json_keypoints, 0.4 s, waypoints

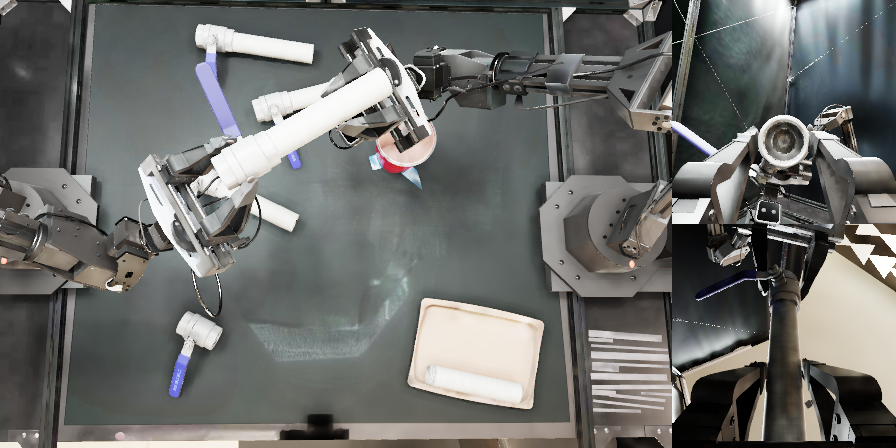R 89 -13 343, -48 66 58, -85 -52 -11, 32. L 25 90 346, 48 -73 49, -86 -51 8, 42. Camera -116 6 863, 15 -3 -99, 0 -100 4
{"right": {"points": [147.1, -91.9, 273.3, 111.0, 0.6, 345.6, 67.1, -26.5, 339.6]}, "left": {"points": [-32.8, 177.4, 288.1, -2.1, 73.9, 349.0, 51.3, 105.4, 344.0]}}

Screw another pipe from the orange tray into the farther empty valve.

{"right": {"points": [139.3, -94.1, 286.4, 96.2, -4.3, 354.0, 80.9, -16.7, 357.8]}, "left": {"points": [-44.5, 174.7, 304.7, 4.7, 80.8, 361.8, 20.0, 93.2, 365.5]}}
